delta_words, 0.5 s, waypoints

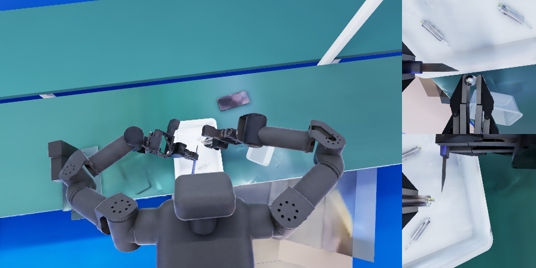R 23 1164 326, -56 82 8, 12 -1 99, 13. L -41 1149 254, 73 66 -17, 66 -75 -8, 15. Camera 1298, -1 95 30, 100 1 0

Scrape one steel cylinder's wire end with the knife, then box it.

R right 65 down 5 away 5 tipnear 1 ccw 4 tipright 7 close 13 L left 30 up 11 away 12 tipaway 1 ccw 1 close 15
